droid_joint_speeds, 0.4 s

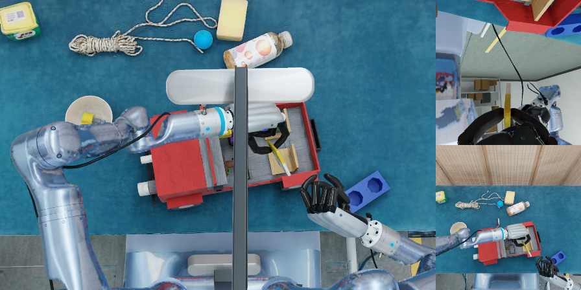R joints 16 -86 -2 -64 -141 107 -81, 260 -196 255, 86 28 -42, -14 93 33, 18, tips -29 100 107, -50 115 132, -53 87 95, -55 85 65, -70 83 53. L joints -85 -77 -5 -84 95 35 -45, 323 -103 223, -72 -44 -54, 47 -88 9, 5, tips 17 103 107, 42 105 132, 38 76 82, 48 75 63, 62 70 51. Camera 49 14 1346, 25 0 -97, 0 -100 0

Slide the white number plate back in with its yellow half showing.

[-0.05, 0.27, -0.06, -0.15, 0.25, 0.00, 0.39, 0.75, 0.000, 0.000, 0.000, 0.000, 0.000, 0.000, 0.000, 0.000, 0.000, 0.000, 0.000, 0.000, 0.000, 0.000, 0.000, -0.12, -0.09, -0.20, -0.05, -0.56, -0.31, 0.88, 1.00, 0.000, 0.000, 0.000, 0.000, 0.000, 0.000, 0.000, 0.000, 0.000, 0.000, 0.000, 0.000, 0.000, 0.000, 0.000]
